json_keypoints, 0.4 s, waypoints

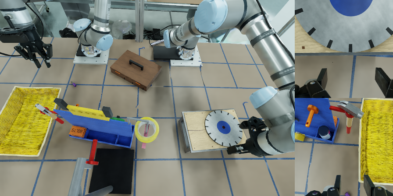R 420 -427 314, 34 3 -94, 9 -100 0, 39. L 772 453 172, 0 0 -100, -8 100 0, 76. Camera 860 13 813, -48 5 -87, 1 100 5
{"right": {"points": [379.3, -431.1, 426.8, 417.8, -397.8, 314.1, 422.9, -456.9, 314.0]}, "left": {"points": [771.4, 452.9, 292.0, 767.9, 500.6, 172.0, 775.4, 405.3, 172.0]}}

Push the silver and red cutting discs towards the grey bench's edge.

{"right": {"points": [379.2, -431.2, 426.8, 417.7, -398.1, 314.1, 422.8, -456.7, 314.0]}, "left": {"points": [770.8, 453.8, 265.4, 767.4, 501.6, 145.4, 774.9, 405.9, 145.4]}}
